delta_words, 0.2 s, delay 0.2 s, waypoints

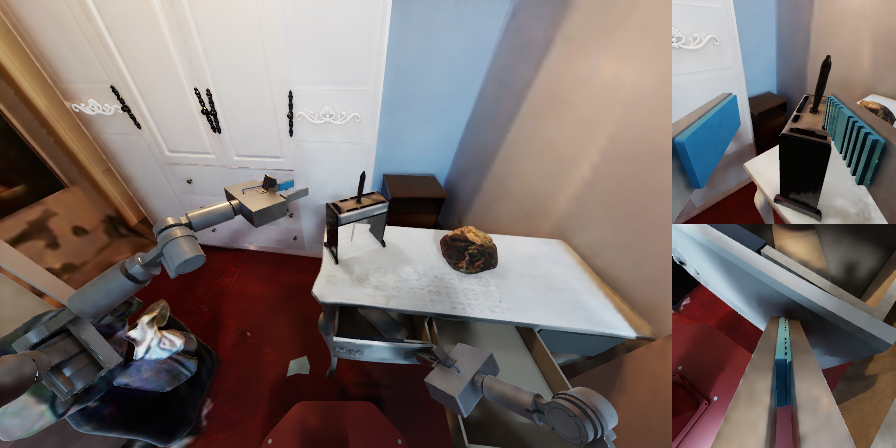R 239 661 225, -39 74 54, 82 1 57, 0. L -109 300 525, 70 10 71, 71 0 -70, 55. Base. Camera 618, 0 63 77, 100 0 0

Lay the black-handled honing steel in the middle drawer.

R right 2 away 17 cw 2 L right 0 tipaway 0 open 1 B500500500
